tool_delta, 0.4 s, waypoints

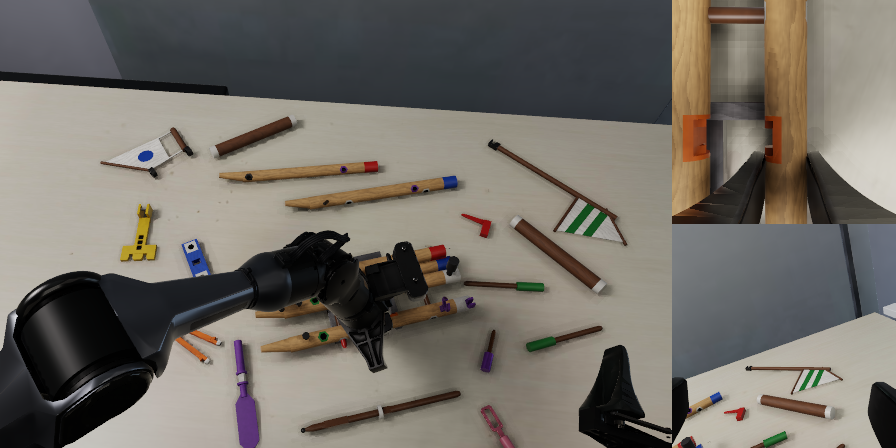R 314 506 153, 29 2 96, 90 32 -28, 97. L 59 704 297, 33 94 9, 24 1 -97, 21. Camera 734, 0 83 55, 100 0 0

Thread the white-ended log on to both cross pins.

L500495500499500502479
